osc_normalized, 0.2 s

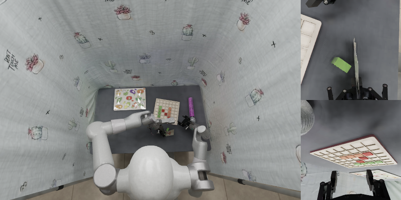R 380 -250 92, 55 38 -75, -66 74 -12, 52. L 287 -102 69, -20 -48 -86, -95 -12 29, 2. Camera 80 5 1294, 37 -1 -93, -4 -100 -1

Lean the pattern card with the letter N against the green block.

[0.000, 0.000, 0.000, 0.000, 0.000, 0.000, -0.47, -0.001, 0.000, -0.018, 0.000, 0.000, 0.000, 1.00]
